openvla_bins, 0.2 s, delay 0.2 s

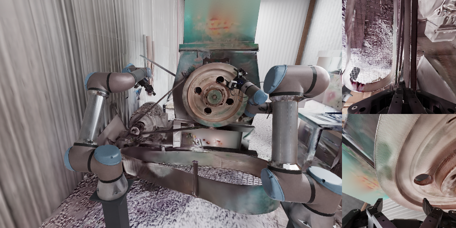R 417 -280 1176, -36 -62 70, -58 73 35, 87. L -145 -174 1441, 67 72 18, 18 -39 90, 0. Camera 1160, 0 -94 -33

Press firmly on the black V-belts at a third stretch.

130 126 135 128 128 128 254 128 128 128 128 128 128 1
